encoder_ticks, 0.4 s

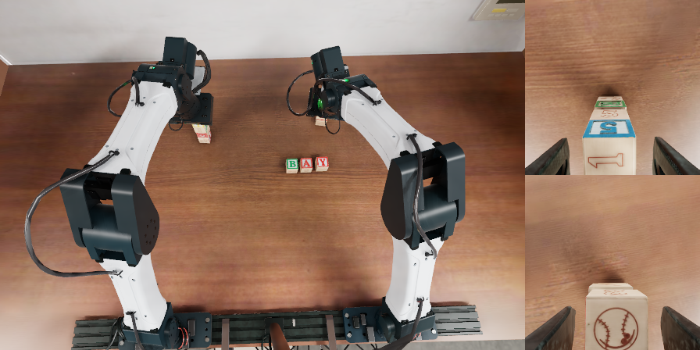R joints 14 128 103 -39 13 22, 525 -152 82, 47 -11 -88, -19 -98 1, 54. L joints -9 123 107 -56 -2 -3, 486 180 121, 31 -3 -95, -8 -100 0, 54. Camera 71 25 789, 35 0 -93, -3 -100 -1
2209,3501,3216,1603,2198,2301,54,1948,3443,3267,1411,2030,2009,54

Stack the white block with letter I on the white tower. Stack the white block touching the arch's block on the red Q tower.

2212,3377,3226,1490,2197,2306,54,1945,3343,3299,1288,2028,2007,54
